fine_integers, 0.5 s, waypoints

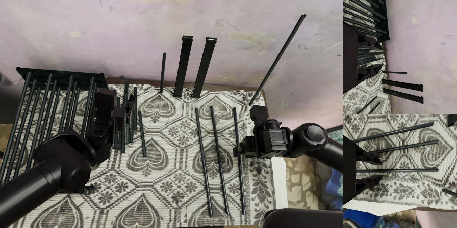R 342 -152 39, 1 1 -100, -3 -100 -1, 36. L 497 301 170, 87 -15 -47, -17 -99 1, 48. Camera 141 214 853, 40 -10 -91, 0 -99 12
34197,-15247,3913,-31360,504,-113,3573,49672,30127,16968,26121,-2171,15603,4786

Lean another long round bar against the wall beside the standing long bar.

34038,-15270,1639,-31363,592,-74,0,49638,30147,16879,26124,-2146,15618,4878
